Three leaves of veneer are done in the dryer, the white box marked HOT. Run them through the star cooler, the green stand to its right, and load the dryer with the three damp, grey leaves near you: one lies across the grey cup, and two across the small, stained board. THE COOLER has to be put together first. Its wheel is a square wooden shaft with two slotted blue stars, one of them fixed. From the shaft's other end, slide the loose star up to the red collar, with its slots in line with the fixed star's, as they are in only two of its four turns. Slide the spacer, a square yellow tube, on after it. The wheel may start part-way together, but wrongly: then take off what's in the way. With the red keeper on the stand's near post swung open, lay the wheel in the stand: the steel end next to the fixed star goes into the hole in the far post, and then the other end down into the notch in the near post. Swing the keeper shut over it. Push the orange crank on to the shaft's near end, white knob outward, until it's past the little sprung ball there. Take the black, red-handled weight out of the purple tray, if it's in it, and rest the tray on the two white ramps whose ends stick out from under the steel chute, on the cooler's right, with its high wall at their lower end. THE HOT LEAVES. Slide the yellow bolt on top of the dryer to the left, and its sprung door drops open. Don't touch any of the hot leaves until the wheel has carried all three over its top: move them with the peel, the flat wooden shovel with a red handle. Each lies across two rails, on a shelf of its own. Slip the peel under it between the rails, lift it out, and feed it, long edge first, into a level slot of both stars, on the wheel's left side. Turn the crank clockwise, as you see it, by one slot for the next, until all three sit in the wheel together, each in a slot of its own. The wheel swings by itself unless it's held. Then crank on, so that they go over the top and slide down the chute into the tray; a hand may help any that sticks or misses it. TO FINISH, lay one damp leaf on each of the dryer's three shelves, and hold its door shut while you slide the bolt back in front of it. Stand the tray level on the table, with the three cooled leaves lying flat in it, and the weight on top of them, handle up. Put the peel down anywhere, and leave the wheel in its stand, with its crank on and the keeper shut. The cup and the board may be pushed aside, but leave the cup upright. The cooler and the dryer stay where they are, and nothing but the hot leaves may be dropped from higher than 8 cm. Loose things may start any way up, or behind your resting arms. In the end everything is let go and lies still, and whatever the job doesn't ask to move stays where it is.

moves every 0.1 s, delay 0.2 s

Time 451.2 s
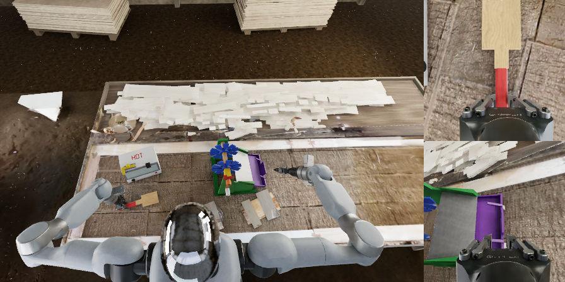C556 R591807403459579547590542507028e627714286 L378846363515599506529501404022e344723288

L501467502
L501480501
L501493501
hold
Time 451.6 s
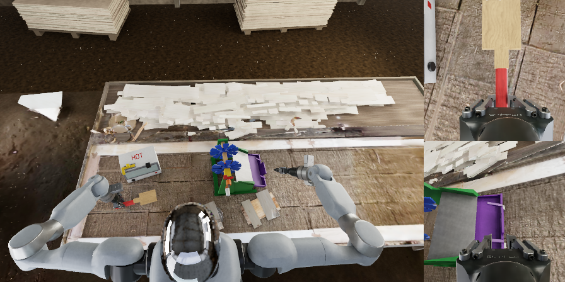C556 R591807403459579547590542507028e627714286 L377835363515599506529501404022e343718285

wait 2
R488495494502496501500 L514495498499501495490
R475489487505492502500 L529491498498502490490
R468487484506490503500 L535487500499502489490
R478493487503493502500 L524491503500501493490
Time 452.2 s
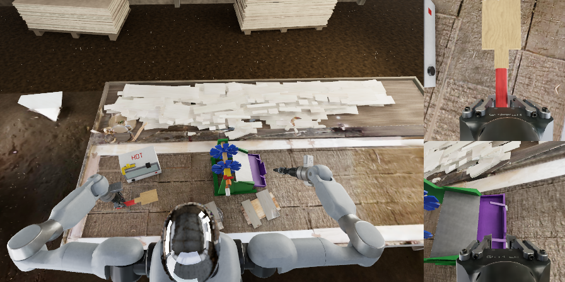C556 R588806402457577547590543511028e627713285 L381833362519598504528498404022e343718284

R479493488502494502505 L524491501499502492490
R474489486504492503505 L531489500499502490490
R468487484505490504500 L535487502499502489490
R478493488503494502500 L524491501500502493490
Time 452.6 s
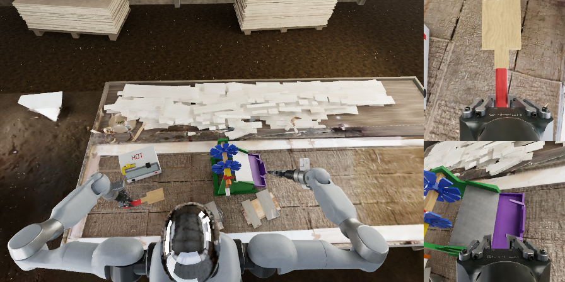C556 R580802397451574547587544522029e627712282 L391830361530595502526493404022e343718285

R478493488503494502500 L525491502500502492490
R473490485504491503500 L531489500499502490490
R468488483505490503500 L536488500498502489490
R479492489503494502500 L523492501499501493490
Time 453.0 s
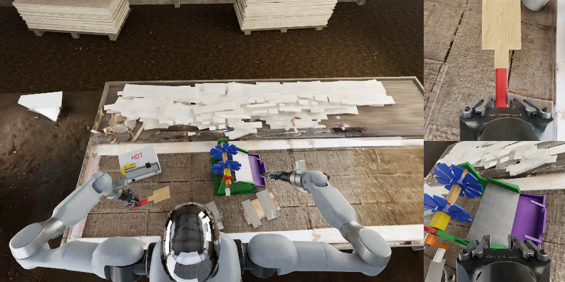C556 R569797392442568545581546535032e627710279 L404825360544590499522488403022e343720286

R478493488503493502505 L523491501500502492490
R473491486505491503505 L530489500499502490490
R467490482505490503500 L536488499498502489490
R478494487503494502500 L523493499499501493490e502512502
